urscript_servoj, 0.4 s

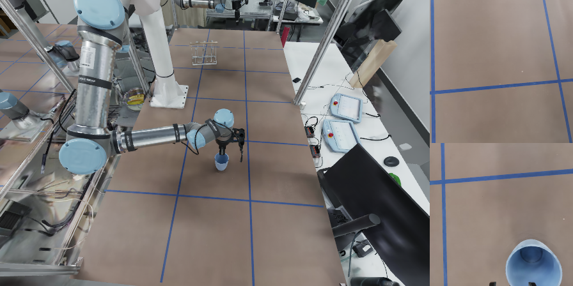R joints 68 -99 107 -69 139 35, 428 -591 172, 1 19 -98, -2 -98 -19, 36. L joints -82 -87 -107 -106 -141 -21, 513 641 285, 19 -17 -97, -12 -98 15, 88. Camera 419 -1139 1000, -3 58 -82, 100 6 0
servoj([1.1921, -1.7303, 1.8752, -1.1989, 2.4216, 0.6113]) # right
rq_move(150) # right
servoj([-1.4370, -1.5243, -1.8671, -1.8505, -2.4617, -0.3675]) # left
rq_move(0) # left

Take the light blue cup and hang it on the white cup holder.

servoj([1.1652, -1.7343, 1.7660, -1.1704, 2.3161, 0.5657]) # right
rq_move(144) # right
